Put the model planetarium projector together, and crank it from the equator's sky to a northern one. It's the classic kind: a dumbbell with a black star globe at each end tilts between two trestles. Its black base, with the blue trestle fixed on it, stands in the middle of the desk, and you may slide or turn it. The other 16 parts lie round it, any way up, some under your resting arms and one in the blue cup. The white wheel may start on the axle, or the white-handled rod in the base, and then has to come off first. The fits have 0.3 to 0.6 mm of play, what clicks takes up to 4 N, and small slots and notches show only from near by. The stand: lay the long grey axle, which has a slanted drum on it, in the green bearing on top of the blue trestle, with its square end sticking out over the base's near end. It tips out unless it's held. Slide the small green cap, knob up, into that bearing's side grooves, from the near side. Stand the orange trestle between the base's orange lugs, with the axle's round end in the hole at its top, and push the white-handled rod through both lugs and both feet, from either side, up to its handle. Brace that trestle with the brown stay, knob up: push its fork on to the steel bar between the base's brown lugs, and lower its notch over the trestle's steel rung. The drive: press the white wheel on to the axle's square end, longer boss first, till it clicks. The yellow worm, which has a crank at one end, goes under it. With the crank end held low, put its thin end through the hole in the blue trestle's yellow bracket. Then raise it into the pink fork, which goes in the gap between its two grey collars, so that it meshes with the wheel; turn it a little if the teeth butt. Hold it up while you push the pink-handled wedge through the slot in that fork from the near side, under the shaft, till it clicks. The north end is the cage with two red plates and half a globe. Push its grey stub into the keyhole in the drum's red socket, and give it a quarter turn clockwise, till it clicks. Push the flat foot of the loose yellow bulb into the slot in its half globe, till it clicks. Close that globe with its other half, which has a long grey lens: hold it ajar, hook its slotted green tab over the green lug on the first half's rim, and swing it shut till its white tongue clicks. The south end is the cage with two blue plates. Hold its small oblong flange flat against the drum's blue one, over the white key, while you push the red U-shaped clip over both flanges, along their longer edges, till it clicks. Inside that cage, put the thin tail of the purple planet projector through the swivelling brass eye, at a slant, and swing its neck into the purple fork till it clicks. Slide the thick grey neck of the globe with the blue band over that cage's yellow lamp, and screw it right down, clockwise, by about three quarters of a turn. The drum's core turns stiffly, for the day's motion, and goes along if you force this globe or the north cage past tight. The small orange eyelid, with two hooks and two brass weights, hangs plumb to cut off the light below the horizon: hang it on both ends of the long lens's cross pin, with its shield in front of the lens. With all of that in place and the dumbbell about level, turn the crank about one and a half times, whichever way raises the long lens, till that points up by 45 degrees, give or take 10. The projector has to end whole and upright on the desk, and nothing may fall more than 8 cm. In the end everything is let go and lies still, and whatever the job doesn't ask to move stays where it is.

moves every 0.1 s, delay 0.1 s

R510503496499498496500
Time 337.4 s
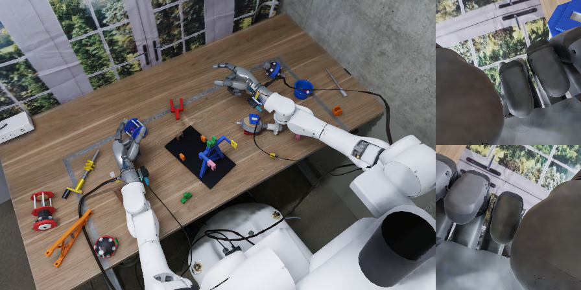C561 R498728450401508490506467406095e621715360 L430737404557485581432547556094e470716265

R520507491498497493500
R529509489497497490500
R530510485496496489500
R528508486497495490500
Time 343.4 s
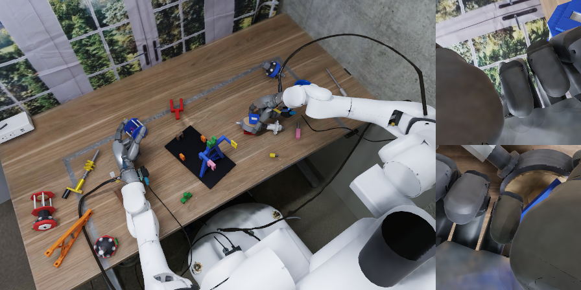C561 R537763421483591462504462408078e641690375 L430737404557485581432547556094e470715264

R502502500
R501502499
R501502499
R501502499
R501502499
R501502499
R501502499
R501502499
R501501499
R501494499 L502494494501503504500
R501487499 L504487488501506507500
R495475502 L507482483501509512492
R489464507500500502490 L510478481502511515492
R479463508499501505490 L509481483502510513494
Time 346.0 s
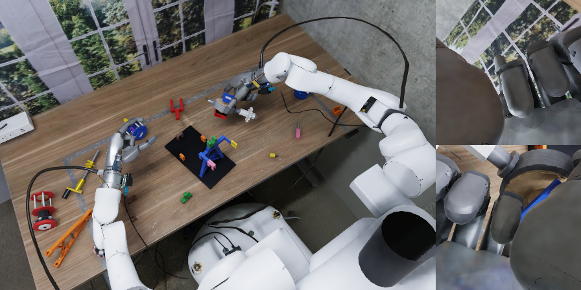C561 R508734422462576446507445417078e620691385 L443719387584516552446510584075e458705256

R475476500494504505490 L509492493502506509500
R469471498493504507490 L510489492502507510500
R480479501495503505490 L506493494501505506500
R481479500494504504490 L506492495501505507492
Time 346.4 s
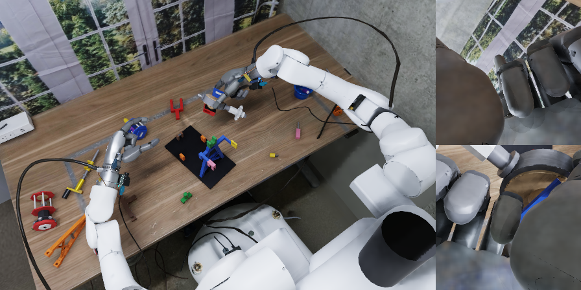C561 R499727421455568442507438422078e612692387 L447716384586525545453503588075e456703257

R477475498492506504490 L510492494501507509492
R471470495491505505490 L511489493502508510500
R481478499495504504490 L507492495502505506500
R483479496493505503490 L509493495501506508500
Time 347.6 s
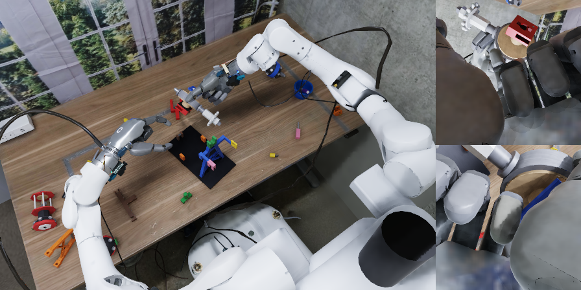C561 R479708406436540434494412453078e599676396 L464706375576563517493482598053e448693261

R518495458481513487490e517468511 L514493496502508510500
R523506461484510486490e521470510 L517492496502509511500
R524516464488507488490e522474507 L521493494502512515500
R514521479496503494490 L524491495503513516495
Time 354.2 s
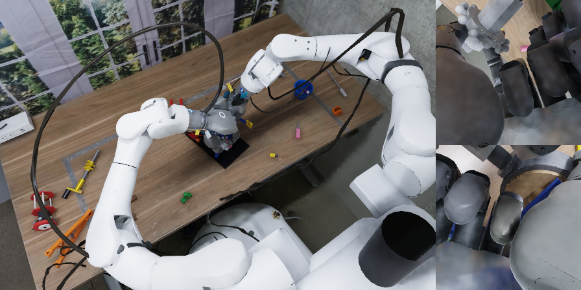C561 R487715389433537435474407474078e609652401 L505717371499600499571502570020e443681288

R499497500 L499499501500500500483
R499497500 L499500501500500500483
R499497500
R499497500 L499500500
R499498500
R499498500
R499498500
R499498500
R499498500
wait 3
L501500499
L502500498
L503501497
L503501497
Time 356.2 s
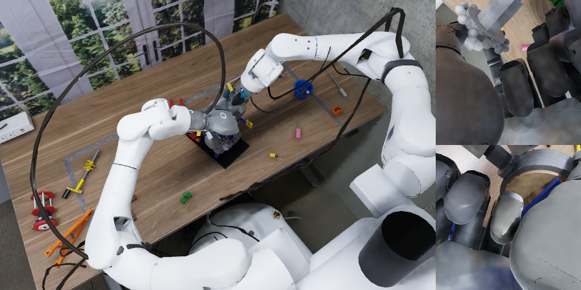C561 R487714389433536435474407474078e609652401 L506716370498600499571502571020e443681287

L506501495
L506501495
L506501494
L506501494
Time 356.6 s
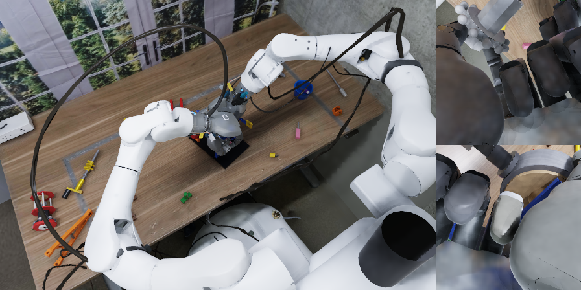C561 R487714389433536435474407474078e609652401 L508716368498600499571502571020e443681286

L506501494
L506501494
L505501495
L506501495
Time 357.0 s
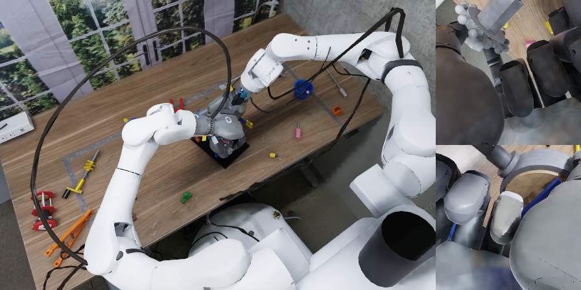C561 R487714389433536435474407474078e609652401 L510716366498600499571502571020e443682284

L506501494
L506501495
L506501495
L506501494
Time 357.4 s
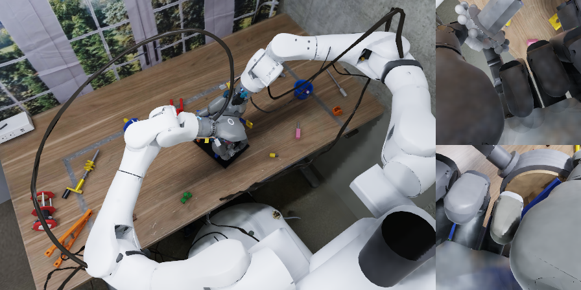C561 R487714389433536435474407474078e609652401 L511716365498600499571502571020e443682283

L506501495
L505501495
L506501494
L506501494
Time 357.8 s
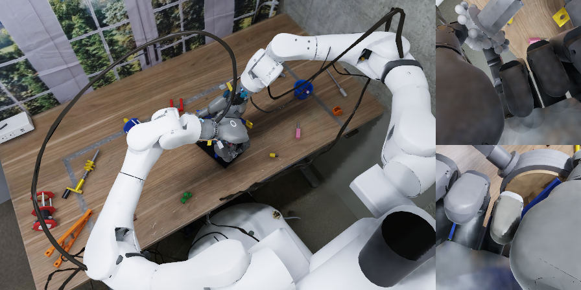C561 R487714389433536435474407474078e609652401 L513716363498600499571502571020e443683282

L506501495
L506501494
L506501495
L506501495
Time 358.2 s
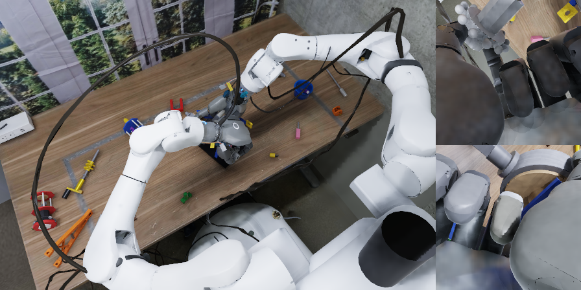C561 R487714389433536435474407474078e609652401 L515716361498600499571502571020e442683280

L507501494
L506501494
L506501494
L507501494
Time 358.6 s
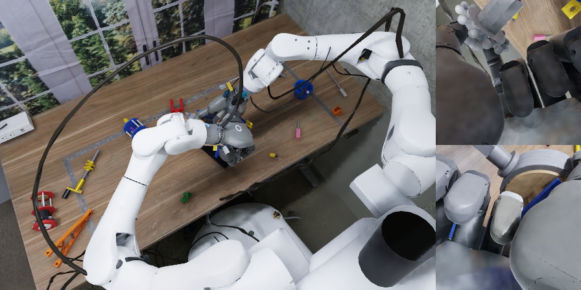C561 R487714389433536435474407474078e609652401 L516717359498600499571502571020e442684279

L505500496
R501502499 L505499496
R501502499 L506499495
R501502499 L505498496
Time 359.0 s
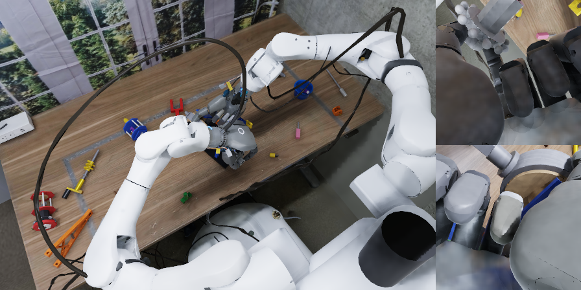C561 R486713389433536435475407474078e609652401 L518717357498600498571502570020e443684278

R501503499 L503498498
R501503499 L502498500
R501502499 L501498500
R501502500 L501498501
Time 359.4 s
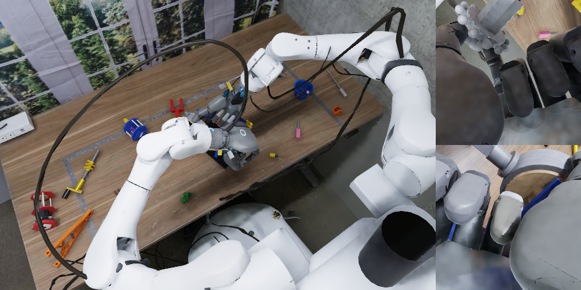C561 R486713389433536435475407474078e609652401 L519717356498600499571502570020e442684277

R501502500 L501498501
R501502499 L501498501
R501502499 L501498500
R501502499 L501498500
R501502499
R501502499
R501502499
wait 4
L502497496499497497490
L503494491498494494490
L498497488497490491490
L494499488497486488490
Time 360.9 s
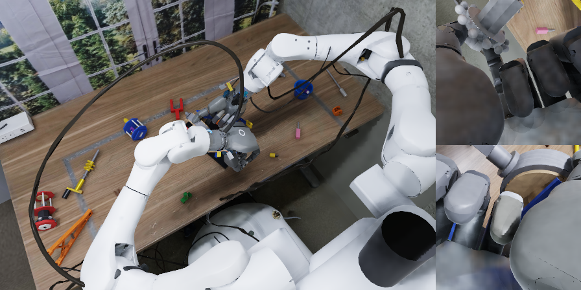C561 R487714389433536435474407474078e609652401 L520715354505600497567499574020e442684272

L486505489496484488490
L482509490496484489490
L475515491496483490490
L471519490495483490490
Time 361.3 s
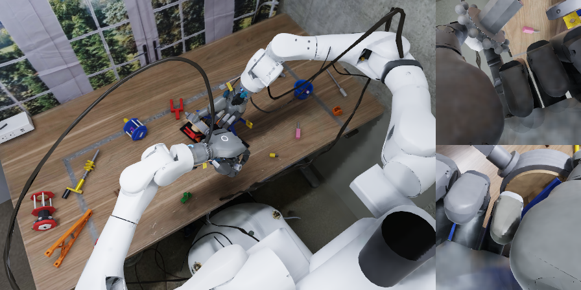C561 R487714389433536435474407474078e609652401 L513716351525597497545491589020e442679252

L468523490495485492490
L467524491496486494490e509489470
L471521492496488495490e510497476
L472520492497489495490
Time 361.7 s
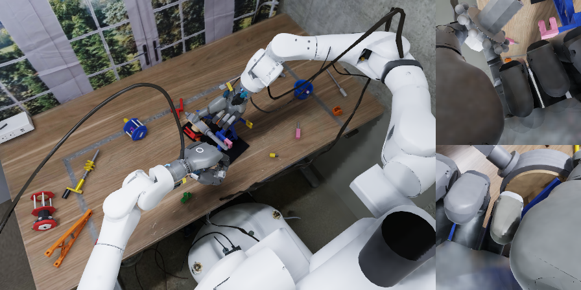C561 R487714389433536435474407474078e609652401 L503722349534594498528492596020e443672240

L470521493498489496490
L467525492497489497490e508502485
L478519493497493498490e510515489
L479516495498493497490
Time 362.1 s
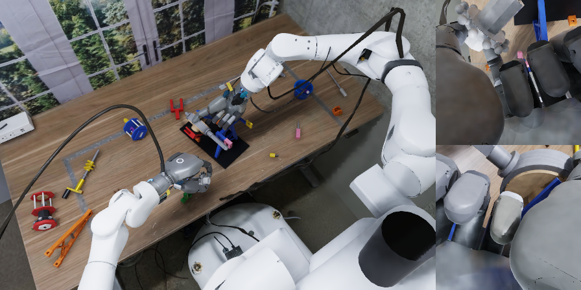C561 R487714389433536435474407474078e609652401 L491730347539592500514494599020e446671234

L474517496499492497490
L468523494498491498490e512519490
L479516495498494499490e513525491
L478514497499493498490
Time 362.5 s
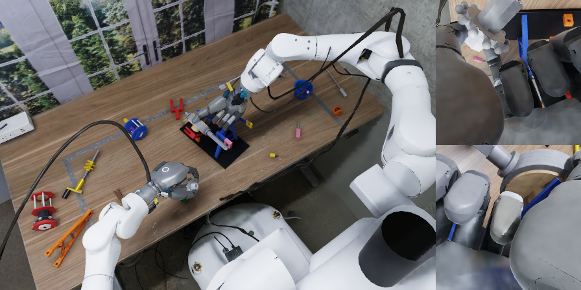C561 R487714389433536435474407474078e609652401 L481738346542591502502496600020e449677230

L473516497499492498490
L467522494498491499490
L479515495499495499490e509516497
L479515496499495499490e509518499
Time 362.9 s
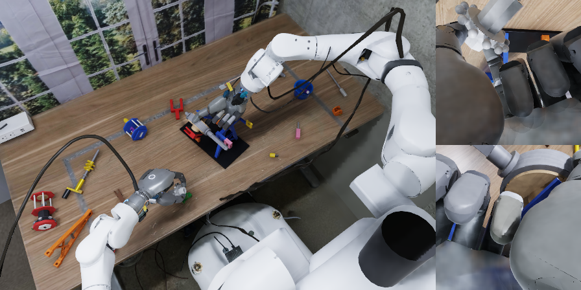C561 R487714389433536435474407474078e609652401 L471743345543590505493497600020e452681229

L473517498500493499490
L467520497499492500490
L478514497499495500490
L483514498499496499490
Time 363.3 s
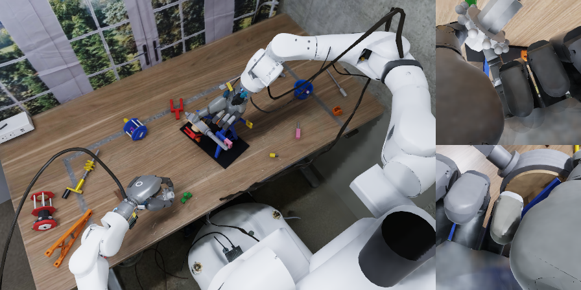C561 R487714389433536435474407474078e609652401 L461749344543590508485498599020e454686229

L484514499499497499490
L484516499499497500490
L487512500500497500490
L490509500
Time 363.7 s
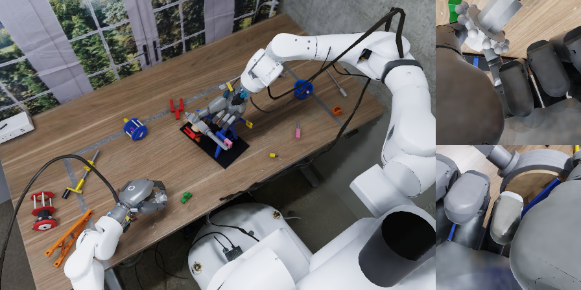C561 R487714389433536435474407474078e609652401 L454754343543590509480499598020e454688231

L495509500
L498509500
L499509500499499500490
L499509500
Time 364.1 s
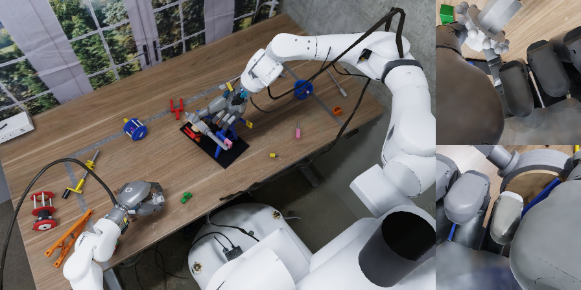C561 R487714389433536435474407474078e609652401 L452758344543590510479499598020e455690233

L499509500
L500509500
L500505500
L501502500
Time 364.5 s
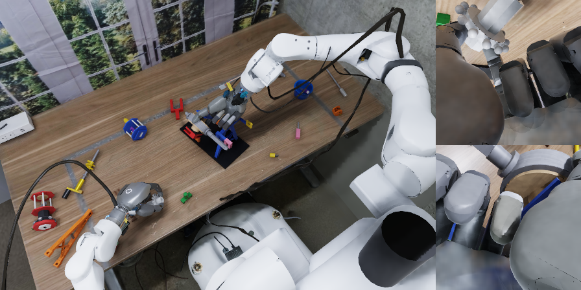C561 R487714389433536435474407474078e609652401 L451760344542590510478500598020e455691234

hold
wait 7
L500503500
L500506500
L500506500
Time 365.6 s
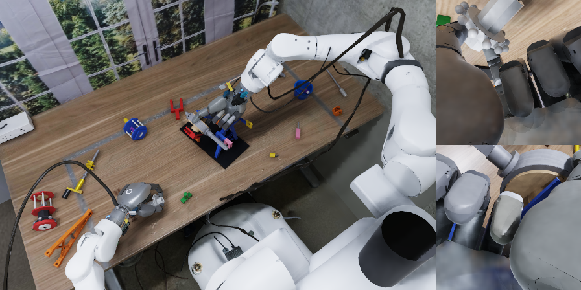C561 R487714389433536435474407474078e609652401 L452762344543590510478500598020e455692234

L500505500
L500506500
L500505500
L500505500
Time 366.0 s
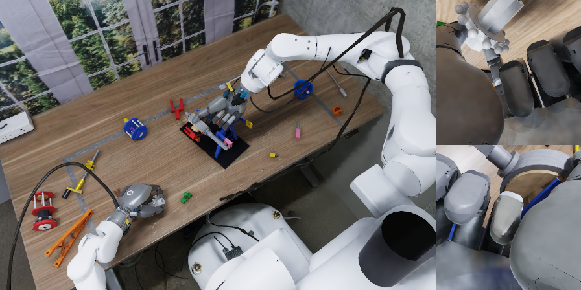C561 R487714389433536435474407474078e609652401 L452764344543590510478500598020e455693235

L500504500
L500505500
L500505500
L500504500
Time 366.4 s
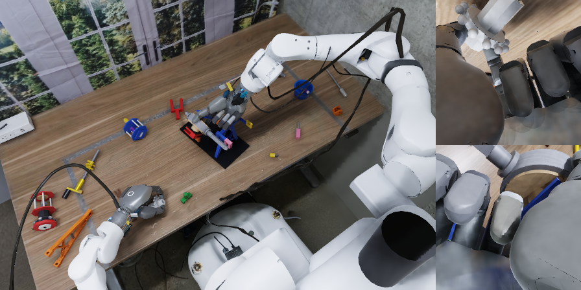C561 R487714389433536435474407474078e609652401 L452766344543590510478500598020e456694236

L500502500
L500502500
L500502500
L500502500
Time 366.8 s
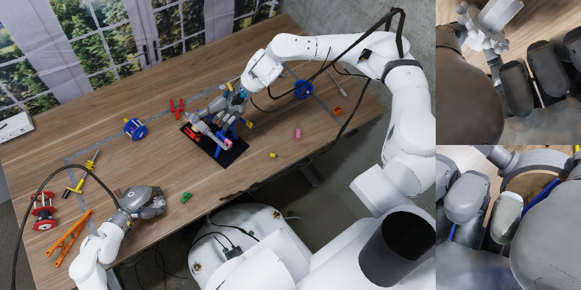C561 R487714389433536435474407474077e609652401 L452767344543590510478500598020e456695236

L500503500
L500503499
L500500500
hold
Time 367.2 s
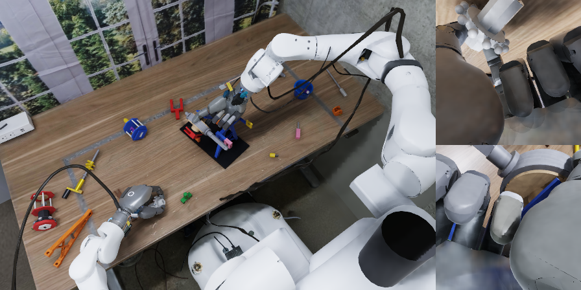C561 R487714389433536435474407474077e609652401 L452767344543590510478499598020e456695237

hold
hold
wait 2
L500500500501500500521
L500500500501500500521
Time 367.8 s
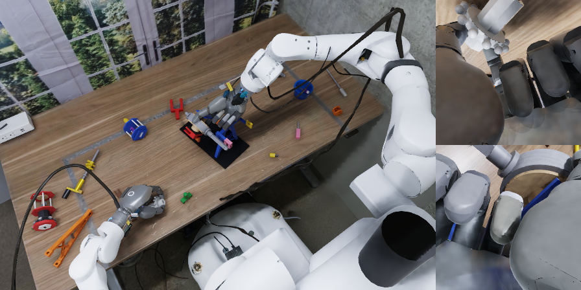C561 R487714389433536435474407474077e609652401 L452767344543590510478500598020e456695236

L500500500500500500515
hold
hold
hold
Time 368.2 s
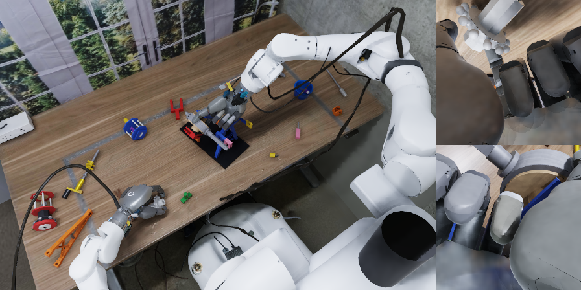C561 R487714389433536435474407474077e609652401 L452767344543590510478500598036e456695236

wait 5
L504494501
L508488502
L513482501501503502500
L516479500501505505500
L514485499501509510500
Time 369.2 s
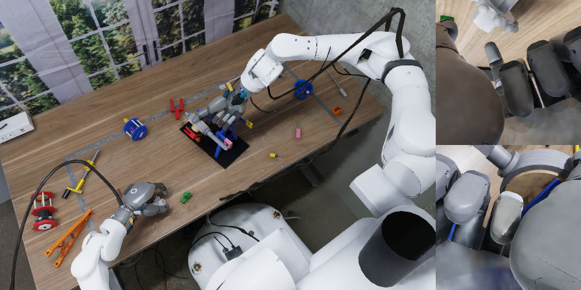C561 R487714389433536435474407474077e609652401 L455762345541591510480499598036e456693234

L511493496501512513500
L508497496502513514500
L507497497503514514500
L506497497502514514500
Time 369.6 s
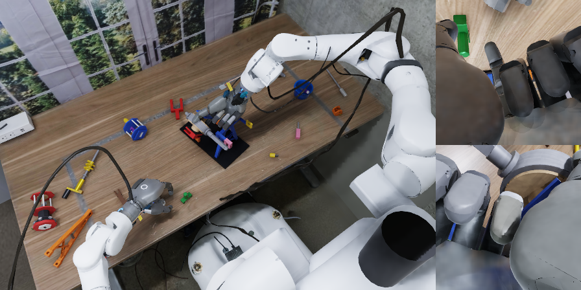C561 R487714389433536435474407474077e609652401 L459760343522597505500495600036e454689232

L505496497502514514500
L506496498503514514500
L507497497503514514500
L507497497502514513500
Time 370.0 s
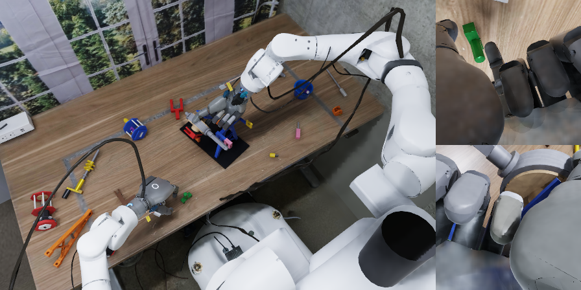C561 R487714389433536435474407474077e609652401 L461760341505600505518494598036e453687232

L507497496502513513500
L507497497502513514500
L508498496502514514500
L508499496502515514500
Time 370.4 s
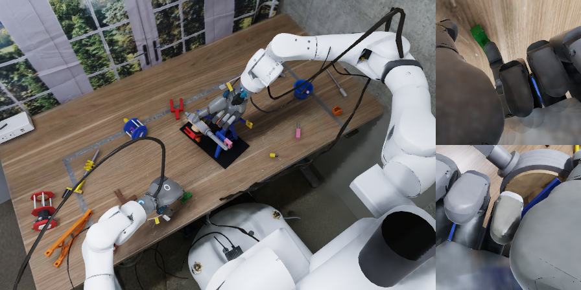C561 R487714389433536435474407474077e609652401 L463760339486599509537497593036e452685232

L508499496502514514500
L509498496502514514500
L509498495501514513500e502503499
L509499495501513512500e503504499
